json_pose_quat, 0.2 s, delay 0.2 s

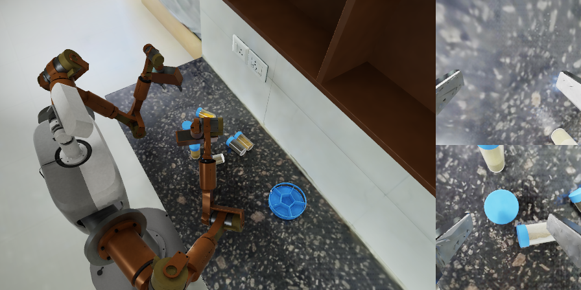R 363 92 142, 14 35 -93, 92 -38 0, 66. L 429 467 98, 26 2 -96, 64 -75 16, 84. Camera 73 -543 1185, 29 46 -84, 85 -52 0
{"right": {"position": [0.363, 0.092, 0.142], "rotation": [0.108, -0.816, -0.545, -0.160], "gripper": 0.066}, "left": {"position": [0.429, 0.467, 0.098], "rotation": [0.037, 0.928, 0.348, 0.127], "gripper": 0.084}}

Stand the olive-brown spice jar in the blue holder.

{"right": {"position": [0.360, 0.105, 0.136], "rotation": [0.112, -0.806, -0.560, -0.158]}}
